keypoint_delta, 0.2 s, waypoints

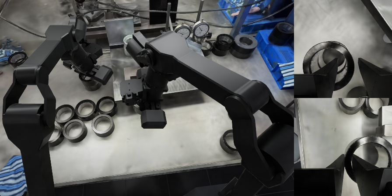R -11 500 277, -22 97 -6, -11 3 99, 9. L -209 570 462, 13 97 19, 87 -2 -49, 34. Camera 632, -1 84 54, 100 1 0

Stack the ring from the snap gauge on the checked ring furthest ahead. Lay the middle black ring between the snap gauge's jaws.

R499509508499499511501499492 L500495501503499496494500500
